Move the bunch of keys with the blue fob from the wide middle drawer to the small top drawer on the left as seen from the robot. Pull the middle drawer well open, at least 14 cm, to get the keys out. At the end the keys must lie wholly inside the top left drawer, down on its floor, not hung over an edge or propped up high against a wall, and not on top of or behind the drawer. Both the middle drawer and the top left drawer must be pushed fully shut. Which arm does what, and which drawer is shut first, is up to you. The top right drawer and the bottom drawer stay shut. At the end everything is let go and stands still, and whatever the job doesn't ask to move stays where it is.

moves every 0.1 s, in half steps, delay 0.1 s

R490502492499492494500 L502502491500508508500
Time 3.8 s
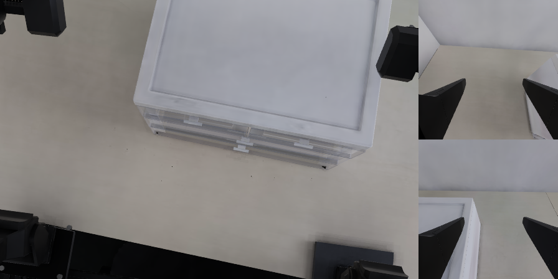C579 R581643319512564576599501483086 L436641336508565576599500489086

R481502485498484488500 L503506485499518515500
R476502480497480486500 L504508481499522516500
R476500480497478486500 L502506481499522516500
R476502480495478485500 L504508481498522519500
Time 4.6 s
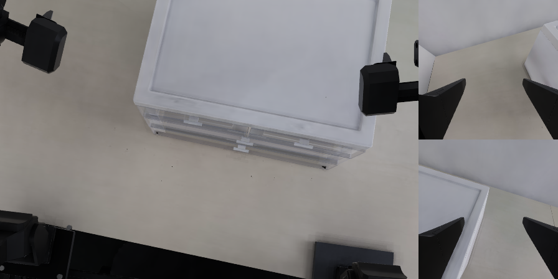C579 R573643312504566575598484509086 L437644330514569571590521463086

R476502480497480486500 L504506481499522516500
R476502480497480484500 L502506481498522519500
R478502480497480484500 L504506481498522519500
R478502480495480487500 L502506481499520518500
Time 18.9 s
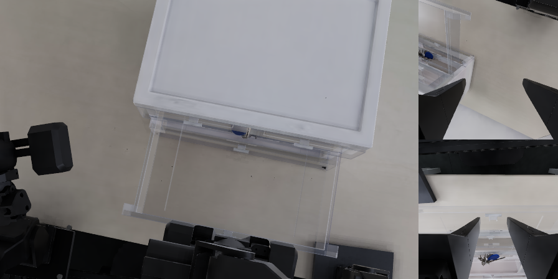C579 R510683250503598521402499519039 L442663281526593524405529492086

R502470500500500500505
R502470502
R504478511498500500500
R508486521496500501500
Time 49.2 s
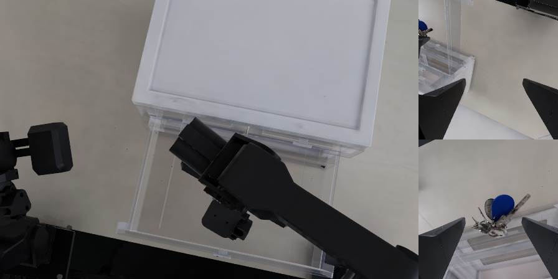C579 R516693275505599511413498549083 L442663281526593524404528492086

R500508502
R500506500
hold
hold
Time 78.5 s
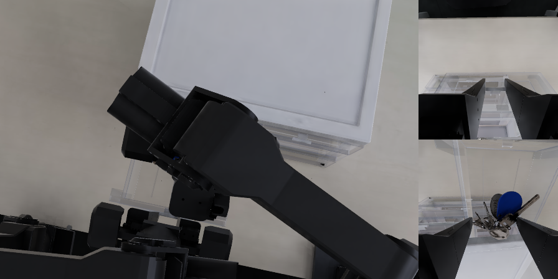C579 R498658283493598520402489518062 L488674258506592538402498520026

R493498503
R493498503500500502500
R491498504
R491500504502500502500
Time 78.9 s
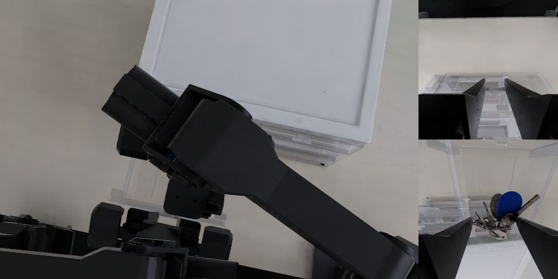C579 R497658284492598520403488519062 L488674258506592538402498520026

R490498502
R492500502500500502500
R494498501
hold
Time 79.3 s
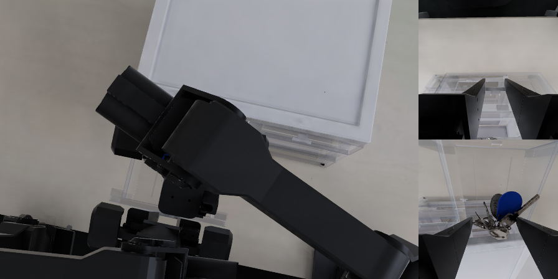C579 R495658284491597521403487518062 L488674258506592538402498520026

hold
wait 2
R498508500494492499500
R494514499488486500500
R492522500488484500500
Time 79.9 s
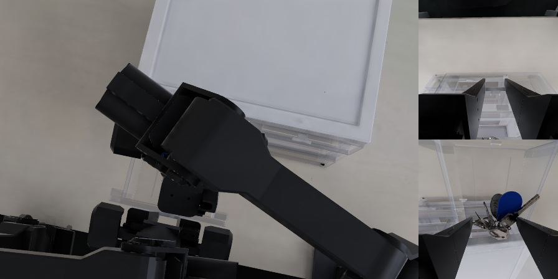C579 R495658284490598518402487516062 L488674258506592538402498520026

R492526500490486500500
R496530499491492494500
R500532500492498489500
R500530500494500489500
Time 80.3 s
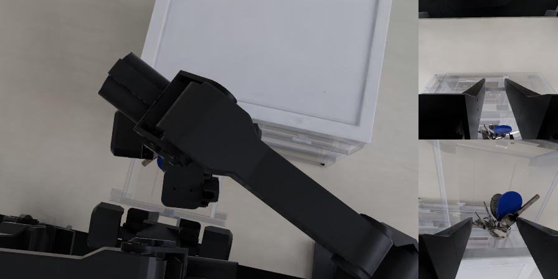C579 R494664284491599510401490509062 L488674258506592538402498520026

R500530500492500489500
R500530500492500489500
R500530498492500489500
R500530500495500493500
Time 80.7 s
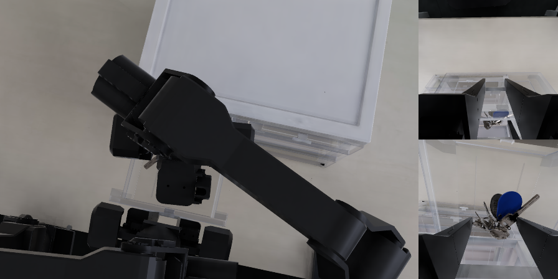C579 R493670284499600505401498510062 L488674258506592538402498520026

R500530500
R500528500497500496500
R498514502498500498514
R500504500500500498514
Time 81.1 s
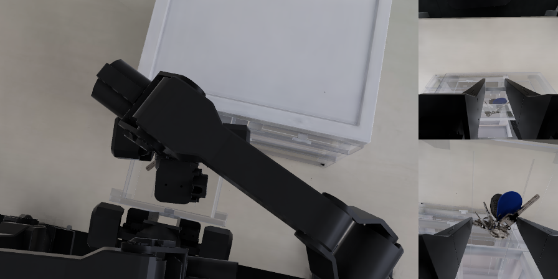C579 R493675284502600502400501510064 L488674258506592538402498520026

R500500502500500500509
hold
hold
hold
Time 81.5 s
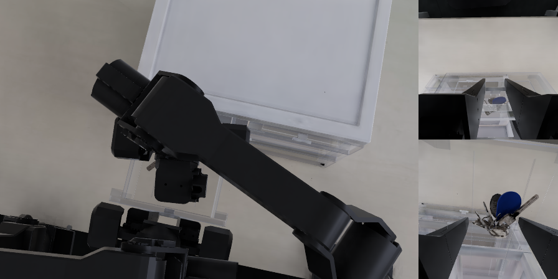C579 R493675284502600502401502510073 L488674258506592538402498520026

hold
R500488500502500502500
R502476500
R502468500503500504500
R502470498505500507500
R500470500508500511500
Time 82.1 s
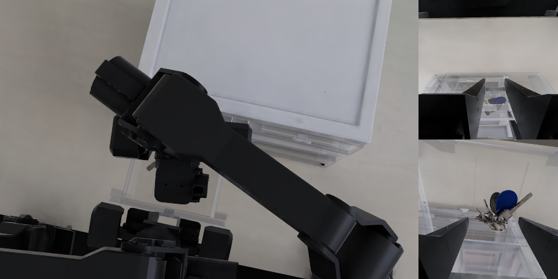C579 R494671284500600503400500510073 L488674258506592538402498520026

R500470500508500511500
R502470500508500511500
R500470500508500511500
R500470500508500511500
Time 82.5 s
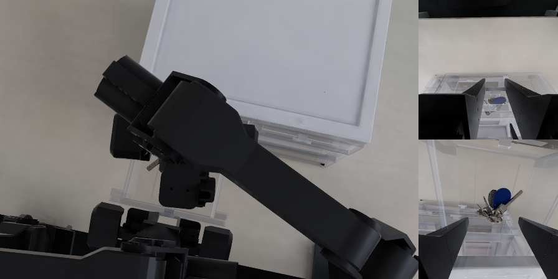C579 R493665284493599509401492509073 L488674258506592538402498520026

R500470500509500513509
R502468500509500513509
R502470500509500513500
R500472500505500507500
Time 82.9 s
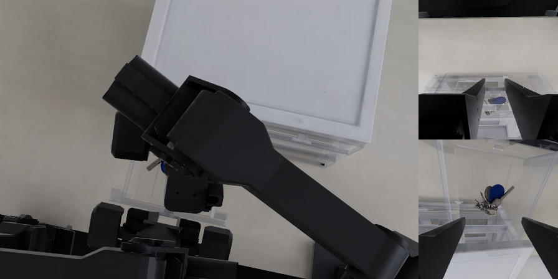C579 R494659284485598515402483509083 L488674258506592538402498520026

R500472498
R500482500
R502496500
hold
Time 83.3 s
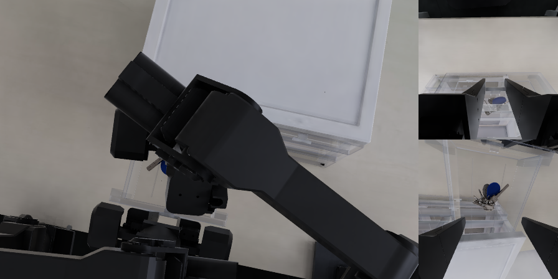C579 R494655284482597516402481508083 L488674258506592538402498520026

hold
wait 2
R508494509502504500500
R516490517506508499500
R517488523506510499500
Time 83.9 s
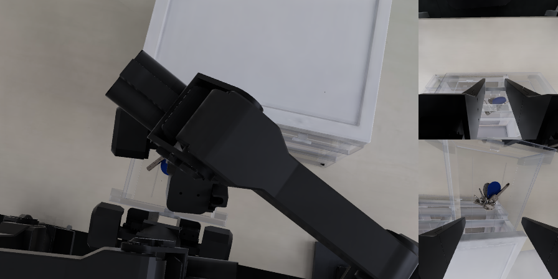C579 R494654285483597517402481510083 L488674258506592538402498520026

R519488523509510502500
R519488523511510504500
R518490521511510504500
R518490521508508498500
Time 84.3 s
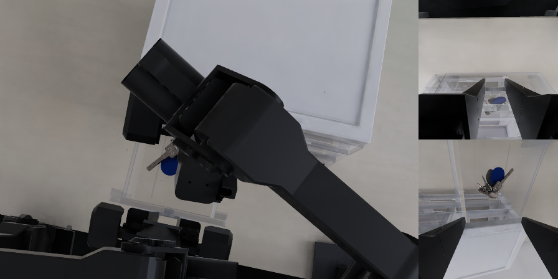C579 R498652289483595525403479515083 L488674258506592538402498520026

R520492521503506495500
R522494520501506494500
R522496520499504494500
R524496520
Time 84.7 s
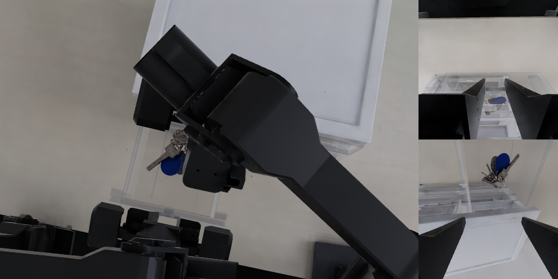C579 R502650293487595528404481519083 L488674258506592538402498520026

R524496520502500498500
R522496518 L502500512
R524498518504500499500 L505500524
R523500516 L506500529
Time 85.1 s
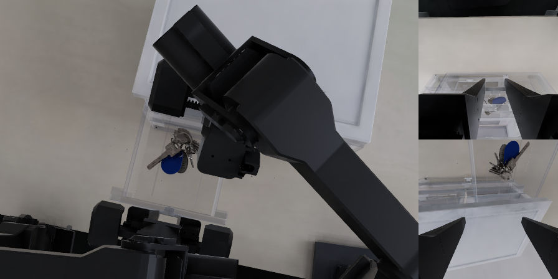C579 R507650297489595528404483520083 L488674259506592538402498520026

R523500516 L506500529
R525498515502500498500 L506500529
R525500515 L506500529
R525500514 L506500529
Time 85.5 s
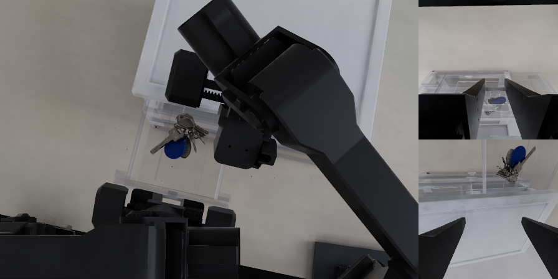C579 R512650300489595529403483519083 L489674265506592538402498520026

R527498513502500500500 L508500529
R527498513504500497500 L508500529
R529498511 L508500529
R528500509504500499500 L508500529
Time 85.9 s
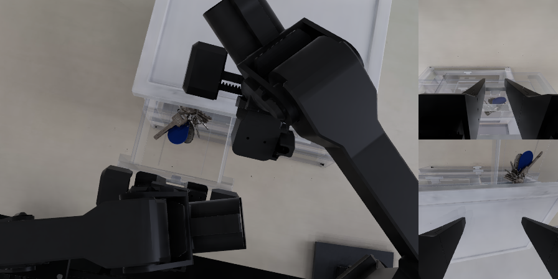C579 R517649303490595531403483519083 L490674271506593537402498520026

R528498507 L506502529
R529500505502500498500 L506502529
R529498501 L506500529
R531500500497500496500 L508500529
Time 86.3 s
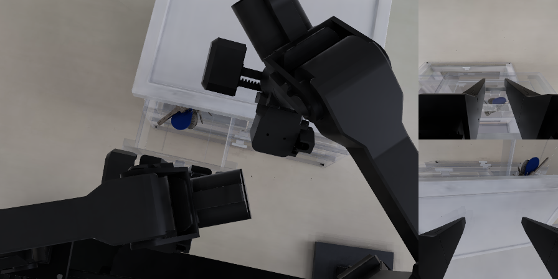C579 R523649304490594532403483519083 L491674277506593537402498520026

R528498499 L508500529
R530496496499500496500 L508498529
R528496499 L506500529
R528494499 L508500531
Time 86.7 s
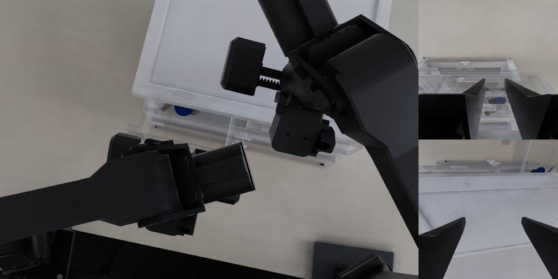C579 R529648304492595532403485519083 L493674282506593537402498520026

R528490499502502500500 L508500529
R528486497506502499500 L508500529
R524484497508500500500 L508500529
R522482498509498502500 L506500529
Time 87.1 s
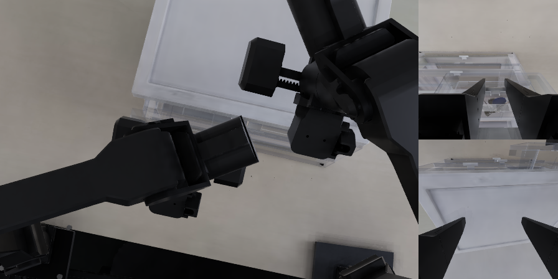C579 R534646304493594534403485520083 L494674288506593537402498520026

R522480498509500502500 L506500529
R516484499506500501500 L506502529
R512488500 L506500529
R510488500504500501500 L508500529
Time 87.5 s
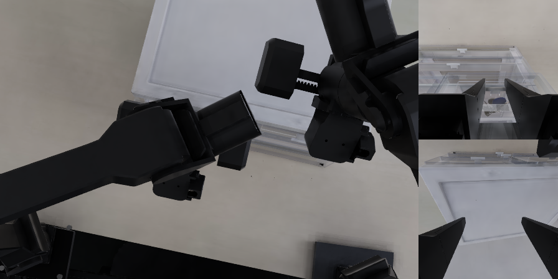C579 R538643303492592539403483519083 L495674294506593537402498521026

R508492498 L505500515
R502496500 L501502506
L500502502498500500517
L500500500500500500517
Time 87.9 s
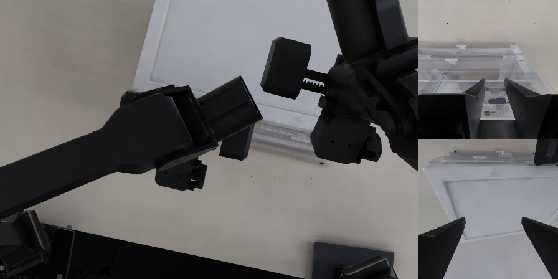C579 R540642303491591540403483519083 L495674297506593536402498521029

L500502500500500500511
L500504500
hold
L500504498
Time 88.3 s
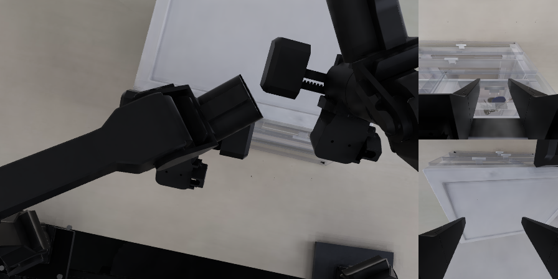C579 R540642303491591540403483519083 L496674297507593537402499520042

hold
hold
L497502486498500502514
L493498477498500502514
L492494471500500500506
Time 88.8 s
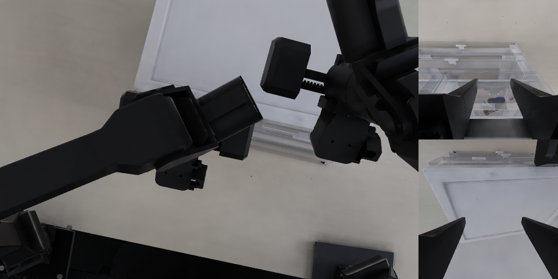C579 R540642303491591540403483519083 L495673296506593537402498520054

L495498483
L495494487500500500513
L497490484500500500513
L496488480500500500506
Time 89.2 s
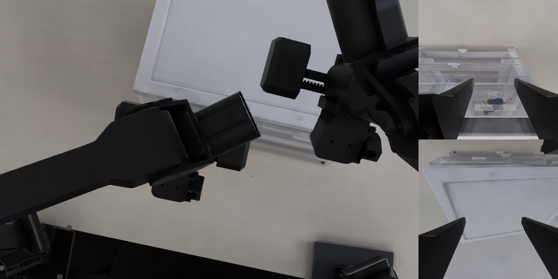C579 R540642303491591540403483519083 L494672292506593537402499520065

L497488484
L498494490
L498494492498500500512
L498492490498500500512
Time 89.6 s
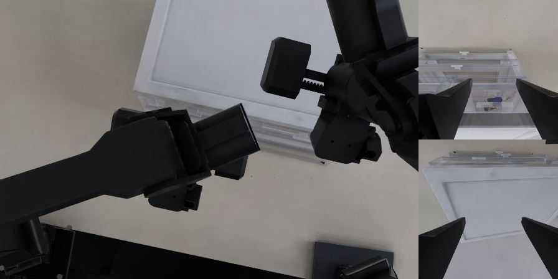C579 R540642303491591540403483519083 L494670290506593537402498520070

L498490490500500500506
L498492490
L498492492
L499492494
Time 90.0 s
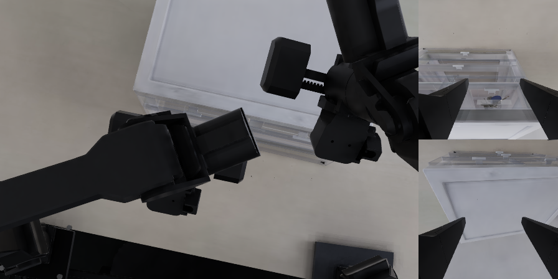C579 R540642303491591540403483519083 L493668288506593537402498520078

L499494494
L499496494
L499494496500500500509
L499492494500500500509
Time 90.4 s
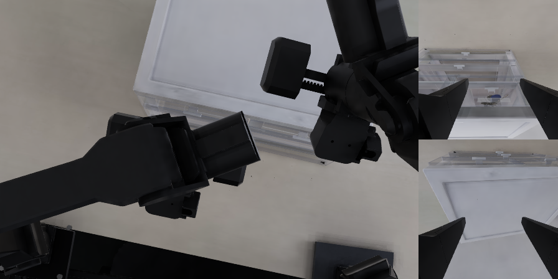C579 R540642303491591540403483519083 L493666287506593537402498520080

L499494494500500500505
L499494494
L499494494
L498494492
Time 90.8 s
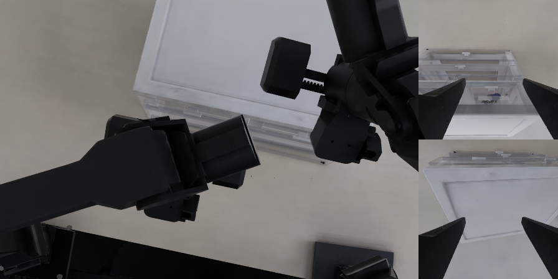C579 R540642303491591540403483519083 L493665286506593537402499520087

L499494494
L499496494
hold
hold
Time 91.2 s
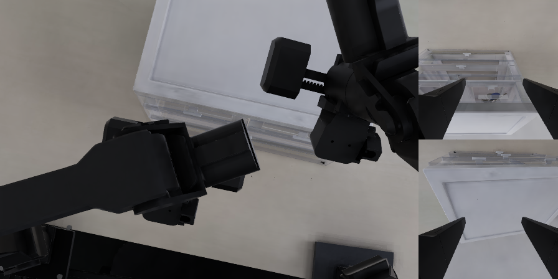C579 R540642303491591540403483519083 L493664285506593537402499520087

hold
hold
hold
hold
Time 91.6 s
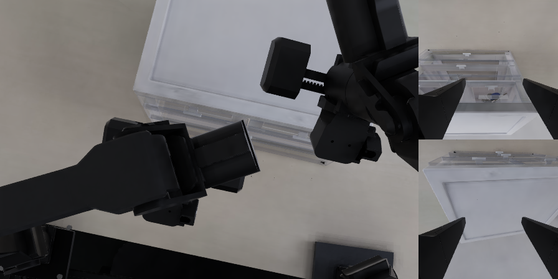C579 R540642303491591540403483519083 L493664285506593537402499520087

hold
hold
hold
hold
